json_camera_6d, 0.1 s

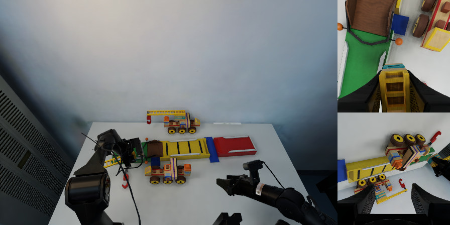R 216 262 663, -59 4 81, -81 -3 -59, 54. L -180 223 850, 25 55 79, 31 73 -61, 32. Camera 872, -1 -70 -72
{"right": {"position": [0.216, 0.262, 0.663], "rotation": [-0.003, 0.999, -0.045, -0.809, -0.029, -0.587], "gripper": 0.054}, "left": {"position": [-0.180, 0.223, 0.850], "rotation": [0.917, -0.398, -0.016, 0.307, 0.733, -0.607], "gripper": 0.032}}

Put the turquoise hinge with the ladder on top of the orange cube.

{"right": {"position": [0.216, 0.262, 0.663], "rotation": [-0.003, 0.999, -0.045, -0.809, -0.029, -0.587], "gripper": 0.053}, "left": {"position": [-0.118, 0.196, 0.813], "rotation": [0.936, -0.333, -0.112, 0.209, 0.784, -0.585], "gripper": 0.000}}
